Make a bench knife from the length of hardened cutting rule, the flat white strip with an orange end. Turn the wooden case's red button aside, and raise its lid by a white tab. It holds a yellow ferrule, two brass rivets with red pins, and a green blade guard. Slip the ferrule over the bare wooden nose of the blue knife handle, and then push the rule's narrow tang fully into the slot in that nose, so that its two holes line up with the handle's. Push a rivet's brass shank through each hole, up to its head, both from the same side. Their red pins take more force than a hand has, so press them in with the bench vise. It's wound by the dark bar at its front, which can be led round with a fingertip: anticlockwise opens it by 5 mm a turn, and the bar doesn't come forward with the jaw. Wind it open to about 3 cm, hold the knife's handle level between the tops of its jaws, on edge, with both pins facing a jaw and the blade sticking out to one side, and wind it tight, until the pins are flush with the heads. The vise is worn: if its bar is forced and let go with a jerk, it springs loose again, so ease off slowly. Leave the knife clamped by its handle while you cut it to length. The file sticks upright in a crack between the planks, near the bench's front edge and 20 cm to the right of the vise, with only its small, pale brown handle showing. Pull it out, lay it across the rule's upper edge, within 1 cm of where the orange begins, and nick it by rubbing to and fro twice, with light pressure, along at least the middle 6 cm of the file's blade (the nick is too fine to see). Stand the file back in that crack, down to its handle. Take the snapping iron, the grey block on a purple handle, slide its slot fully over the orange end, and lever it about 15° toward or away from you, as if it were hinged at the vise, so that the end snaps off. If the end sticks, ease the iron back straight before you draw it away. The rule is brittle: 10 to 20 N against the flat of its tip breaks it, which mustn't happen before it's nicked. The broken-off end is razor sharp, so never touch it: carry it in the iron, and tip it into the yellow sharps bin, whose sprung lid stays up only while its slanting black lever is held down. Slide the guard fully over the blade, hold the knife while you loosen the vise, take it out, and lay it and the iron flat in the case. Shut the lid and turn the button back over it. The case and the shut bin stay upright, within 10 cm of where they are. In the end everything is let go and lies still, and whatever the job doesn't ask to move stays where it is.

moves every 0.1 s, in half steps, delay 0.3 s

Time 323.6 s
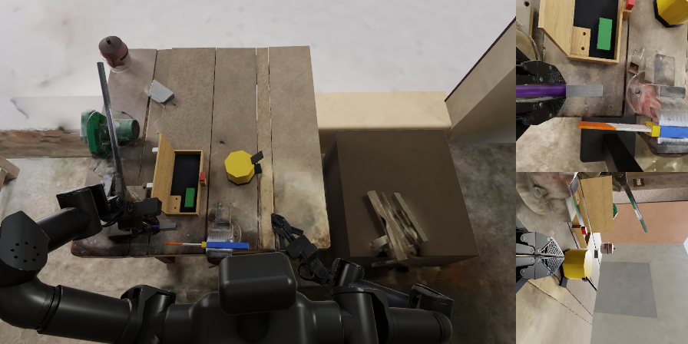C566 R511779336442506581581498559000e616740249 L411778324527596500506498400018e386650269

R486456543 L460496497
R486460545498502502500 L482498487502504500490
R482466556492502501500 L481498477502506500490
R479446568494502501500 L480498471500506500490
R488458547 L486498482
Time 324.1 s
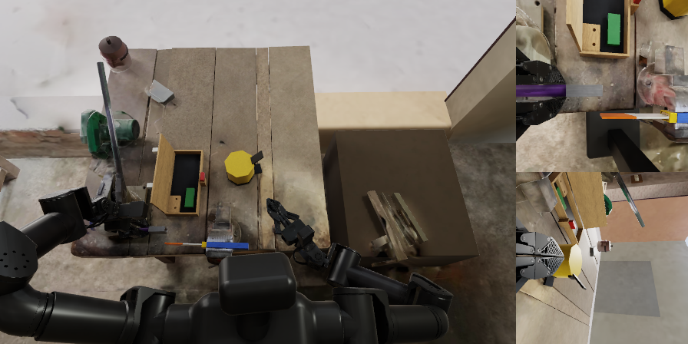C566 R508773347443510581582501558000e615741254 L402778321527596498499498400018e383653265

R489460549495502495500e486510526 L493500479
R488476561483504490500e480512544 L496502467
R486454573487504492500 L501502462e500494472
R488460575484504486500 L503498478e497498479
R492468574480504483500 L505496497
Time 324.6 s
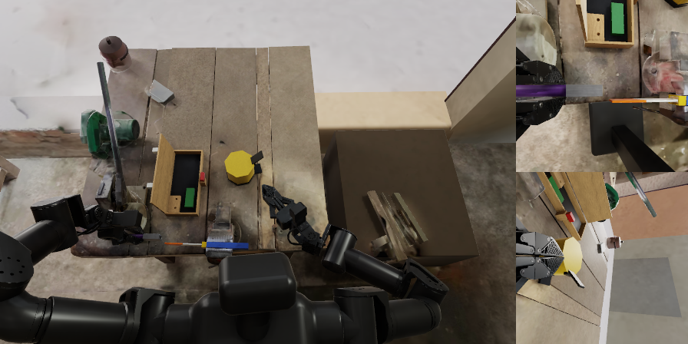C566 R504770360445523580583505556000e612743262 L398778315527596497496498400018e382652261

R494464556491502489500
R498470548491504489500
R499490540484504486500
R496480544489502488500
R500480532495502493500
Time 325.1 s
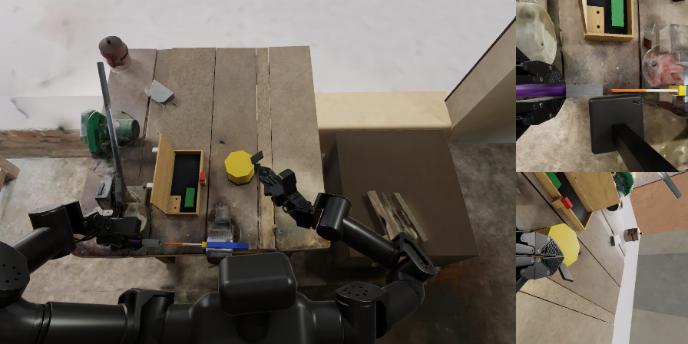C566 R502766374451544575585504553000e605743279 L398778311527596497496498400018e382651258

R500486526495502495500
R501492522493502495500
R499492524493502493500
R499492522493502493500
R497492520495502495500
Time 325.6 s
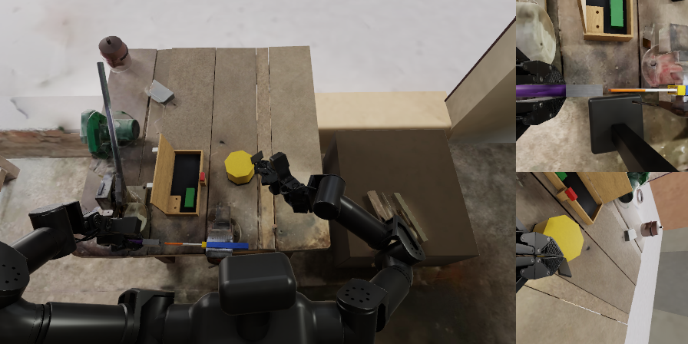C566 R501766380456556570585501552000e598741291 L399778311527596497496498400018e382651258

R499494520495502495500
R498496516495502495500
R498492512
R499492506
R502496502
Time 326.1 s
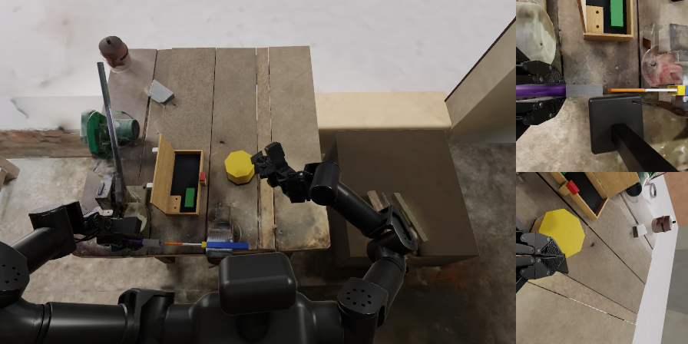C566 R501767384461564566586500551000e593738298 L399778311527596497496498400018e382651258

hold
R500496502
R500496502
hold
R500496502
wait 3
L506502501
L510502499
L516502500
L514502500502502500490
L512500500
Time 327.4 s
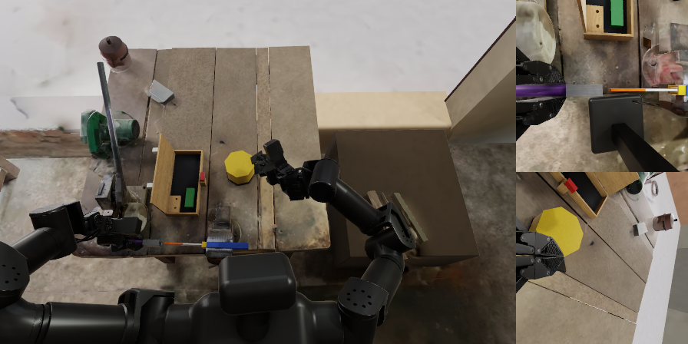C566 R501766385461565566586499551000e592738299 L399778311527596497496498400018e382651258

L512500500
L514498502
L514498502
L512500502
L516500502
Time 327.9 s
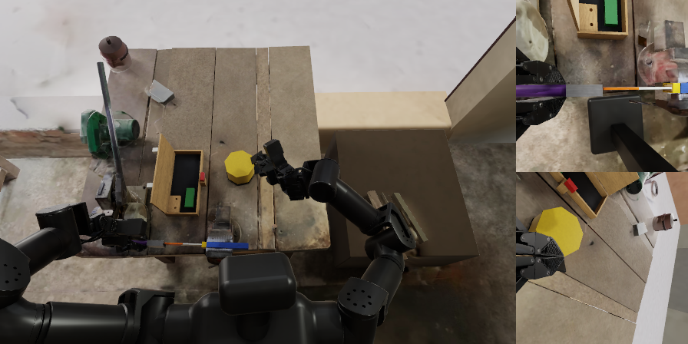C566 R501766385461564566586499551000e592737299 L402779310527596497495499400018e383651258

L518498500
L512498500
L512500502
L514500502
L516498500
